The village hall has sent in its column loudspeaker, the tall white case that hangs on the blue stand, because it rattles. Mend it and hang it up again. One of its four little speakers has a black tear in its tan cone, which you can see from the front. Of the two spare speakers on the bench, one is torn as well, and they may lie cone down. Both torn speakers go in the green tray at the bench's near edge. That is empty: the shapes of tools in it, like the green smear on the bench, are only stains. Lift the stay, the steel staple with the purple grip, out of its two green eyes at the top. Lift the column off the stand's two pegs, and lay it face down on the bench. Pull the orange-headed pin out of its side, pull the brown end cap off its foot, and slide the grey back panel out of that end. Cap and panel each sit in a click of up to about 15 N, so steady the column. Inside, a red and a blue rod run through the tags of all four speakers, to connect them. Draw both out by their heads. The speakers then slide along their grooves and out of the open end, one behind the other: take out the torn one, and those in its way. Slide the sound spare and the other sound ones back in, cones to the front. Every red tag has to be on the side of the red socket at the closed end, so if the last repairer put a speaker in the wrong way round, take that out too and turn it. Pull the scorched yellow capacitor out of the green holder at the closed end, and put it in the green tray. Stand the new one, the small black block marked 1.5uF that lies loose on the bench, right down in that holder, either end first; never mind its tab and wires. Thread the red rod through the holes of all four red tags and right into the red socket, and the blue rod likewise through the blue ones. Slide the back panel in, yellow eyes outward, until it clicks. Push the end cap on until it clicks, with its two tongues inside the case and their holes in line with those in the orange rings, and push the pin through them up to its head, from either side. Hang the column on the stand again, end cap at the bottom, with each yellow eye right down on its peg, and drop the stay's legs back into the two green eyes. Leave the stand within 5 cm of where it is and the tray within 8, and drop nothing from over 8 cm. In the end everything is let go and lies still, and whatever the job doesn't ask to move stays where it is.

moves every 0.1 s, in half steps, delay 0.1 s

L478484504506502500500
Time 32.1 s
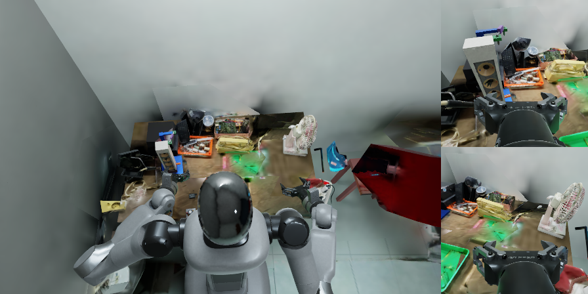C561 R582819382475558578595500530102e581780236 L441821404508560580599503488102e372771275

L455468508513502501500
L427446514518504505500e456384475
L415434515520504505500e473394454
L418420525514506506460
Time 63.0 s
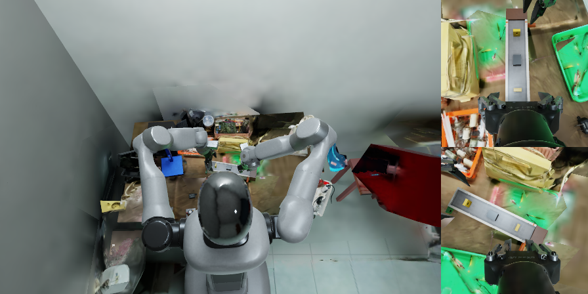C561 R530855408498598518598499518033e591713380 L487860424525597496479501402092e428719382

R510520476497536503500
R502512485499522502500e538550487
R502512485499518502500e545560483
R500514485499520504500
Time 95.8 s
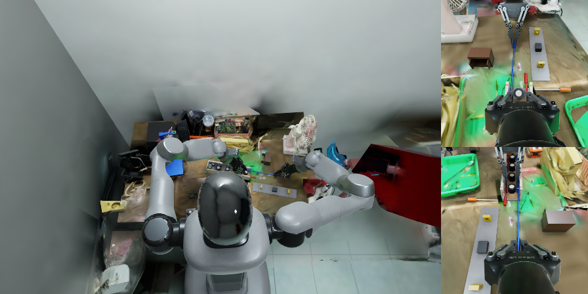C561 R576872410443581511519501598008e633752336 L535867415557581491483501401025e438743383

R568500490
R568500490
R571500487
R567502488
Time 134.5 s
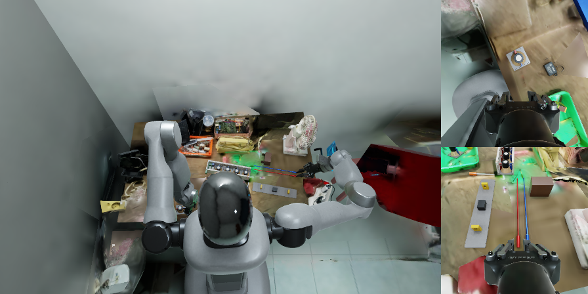C561 R608872410445583511520501598021e633759330 L456862355501600500537500593042e442698378

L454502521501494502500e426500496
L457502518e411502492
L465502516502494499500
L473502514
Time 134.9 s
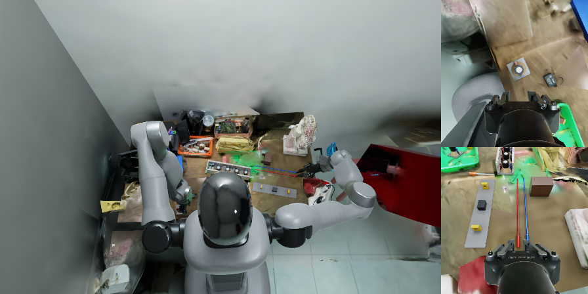C561 R608872410445583511520501598021e633759330 L447862359501600500534500594042e431698377

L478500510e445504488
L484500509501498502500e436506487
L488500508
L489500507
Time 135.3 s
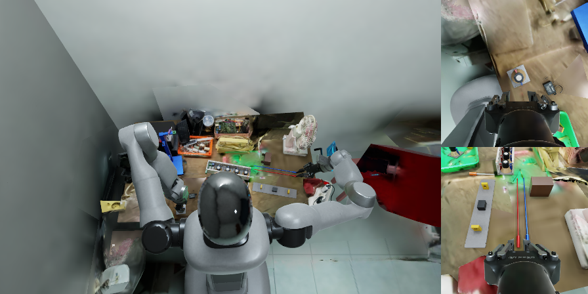C561 R608872410445583511520501598021e633759330 L444862361500600501532499595042e422698375

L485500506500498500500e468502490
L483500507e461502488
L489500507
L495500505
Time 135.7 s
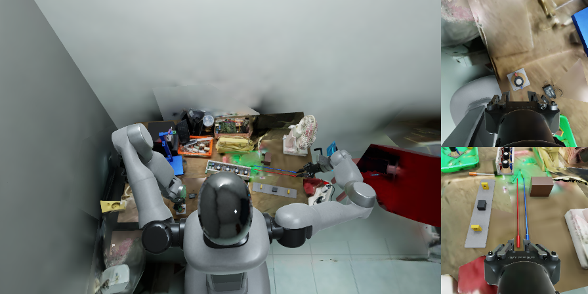C561 R608872410445583511520501598021e633759330 L441862362501600500531499595042e418698374

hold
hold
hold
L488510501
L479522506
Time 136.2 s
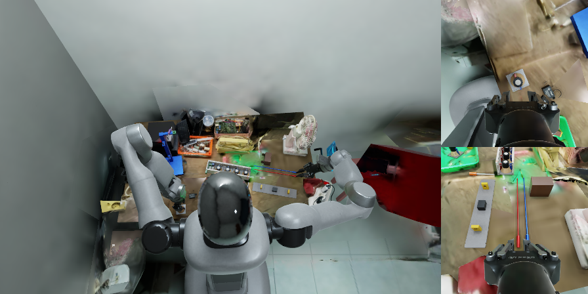C561 R608872410445583511520501598021e633759330 L441863362501600501532499595042e417699374

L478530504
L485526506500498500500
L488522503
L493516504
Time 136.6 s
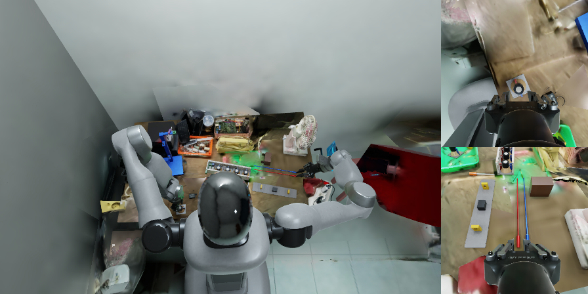C561 R608872410445583511520501598021e633759330 L437868363500600500531499595042e416703375

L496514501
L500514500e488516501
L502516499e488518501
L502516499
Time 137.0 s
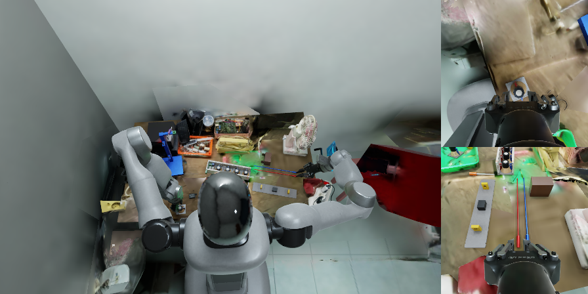C561 R608872410445583511520501598021e633759330 L437871363500600500531500595042e415706376

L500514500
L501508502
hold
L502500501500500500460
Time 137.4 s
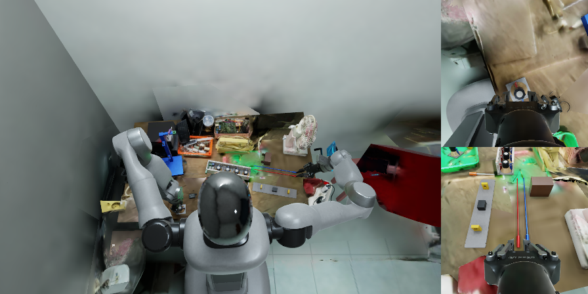C561 R608872410445583511520501598021e633759330 L436872363500600500531500595042e414708376

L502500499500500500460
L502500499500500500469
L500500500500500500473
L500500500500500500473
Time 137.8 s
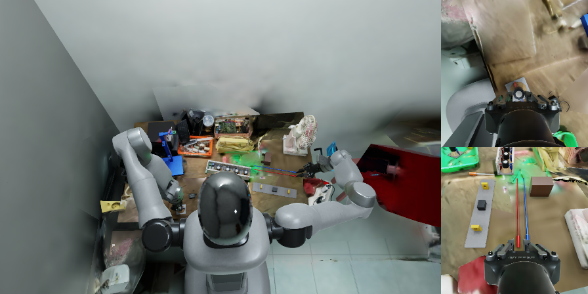C561 R608872410445583511520501598021e633759330 L437872363500600500531500595028e414706375

L500500500500500500473
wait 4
L500474500
L500446500
L521440517500488500490
L542448532498476501490
L556464551499472498490
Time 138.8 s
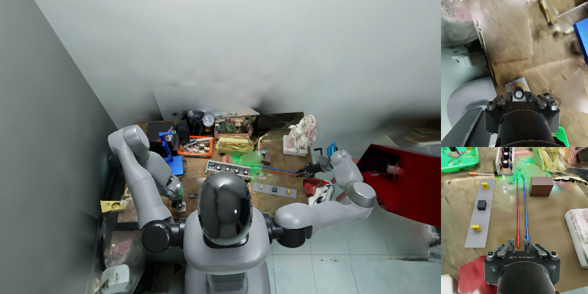C561 R608872410445583511520501598021e633759330 L440862366500600499522501598028e414700373

L555478555502472499490
L547488549502476499490
L550488546502476499490
L552488546500472500490
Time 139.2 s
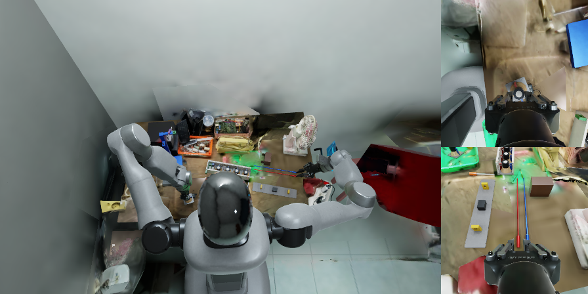C561 R608872410445583511520501598021e633759330 L450859375500600500502500600028e415698373

L549490542502478499490
L547492543502476499490
L553492541500470500490
L547492541502476499490
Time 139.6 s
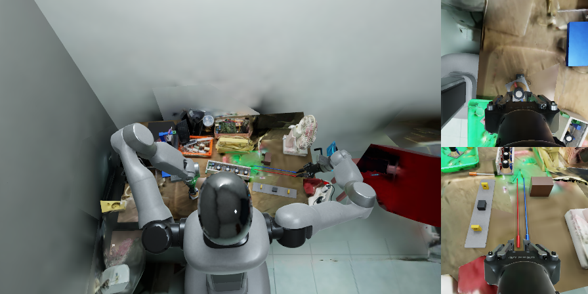C561 R608872410445583511520501598021e633759330 L460857383500600499482501598028e417700375

L548494539502476499490
L554496537502470499490
L548494532501478498490e534504511
L546496531502476499490e539502512
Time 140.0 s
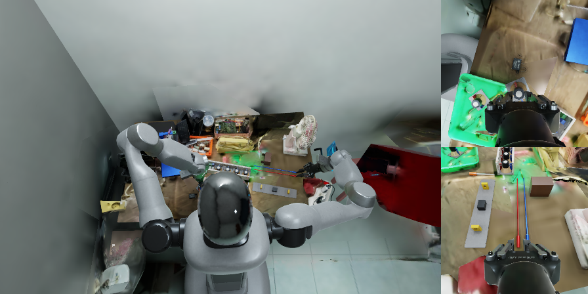C561 R608872410445583511520501598021e633759330 L470856389501600500465500594028e421703377

L554496537502468499490
L545498529502478499490
L545500527500478500490
L555500526500468500490
